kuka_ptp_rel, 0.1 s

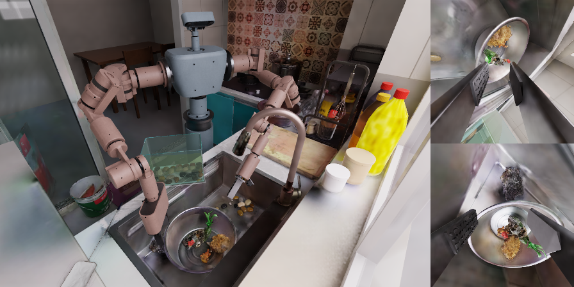R joints 3 73 -45 -41 129 62 136, 569 -406 -38, 5 4 -100, -85 52 -2, 75. L joints 0 96 33 -61 -133 14 -90, 561 -105 3, 26 -72 -65, 66 -36 66, 30. Camera 1101 -463 706, -73 38 -56, 46 89 0

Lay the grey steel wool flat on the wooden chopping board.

R: PTP_REL {A1 -0.13, A2 0.05, A3 -0.01, A4 0.10, A5 0.05, A6 -0.01, A7 -0.05}
R: GRIP(75.5)
L: GRIP(29.2)
